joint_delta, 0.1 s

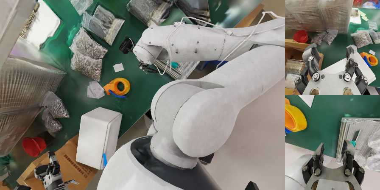R joints -137 -47 119 -137 -28 28 70, 194 -336 97, 22 16 -96, -24 -95 -21, 59. L joints 90 -54 -92 -138 50 8 -54, 441 213 340, 86 -32 -39, -34 -94 1, 86. Camera 60 -304 749, 14 21 -97, -93 -30 -20

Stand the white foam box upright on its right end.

R553538459502535528495507 L596488461499494439589485
